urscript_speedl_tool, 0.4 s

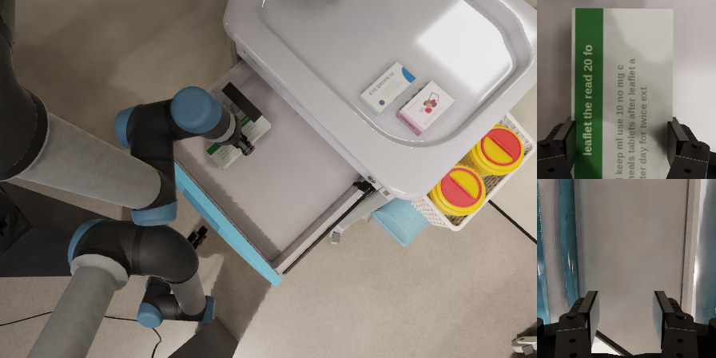R -205 1122 109, 56 -64 53, -47 -77 -44, 36. L -73 878 319, 18 97 17, 69 0 -72, 53. Camera 755, 0 97 24, 100 0 0

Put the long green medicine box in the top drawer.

speedl(in_tool([0.000, 0.000, 0.000, 0.00, 0.00, 0.00]), a=5) # right
rq_move(147) # right
speedl(in_tool([-0.016, -0.001, 0.057, 0.00, 0.00, 0.00]), a=5) # left
rq_move(198) # left
